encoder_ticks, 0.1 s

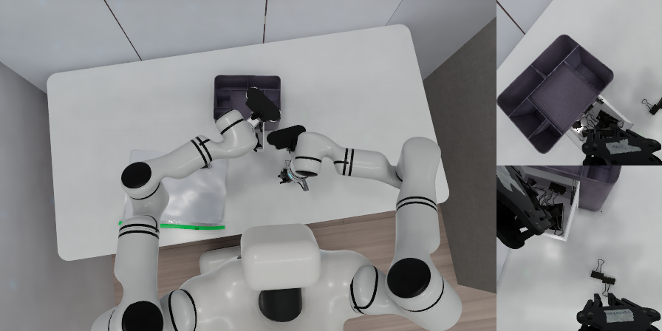R joints 54 97 -144 -90 58 79 65, 263 -121 54, 0 -1 -100, 15 -99 1, 16. L joints -77 -108 -47 -60 -61 72 168, 387 -8 102, 18 -10 -98, -79 -61 -8, 26. Camera 119 28 1183, 17 -2 -98, -13 -99 0
2665,3154,415,1024,2713,2946,2787,16,1173,816,1516,1369,1353,2863,3959,26

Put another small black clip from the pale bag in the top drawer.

2665,3154,415,1024,2713,2946,2787,47,1173,816,1516,1369,1353,2863,3959,17
